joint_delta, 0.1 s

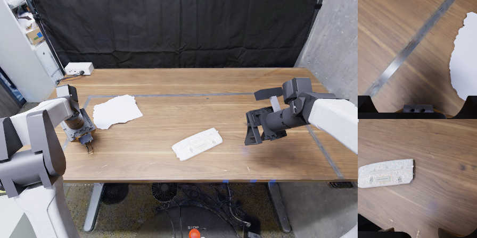R joints -4 96 76 -42 -24 -18, 374 -220 117, 45 37 -81, 39 -90 -20, 72. L joints 18 126 97 -33 -10 -17, 466 420 27, 39 30 -87, 62 -79 0, 44. Camera -12 39 633, 69 0 -72, -1 -100 -1

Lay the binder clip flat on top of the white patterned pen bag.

R500500500500500500501 L452444488493512524490
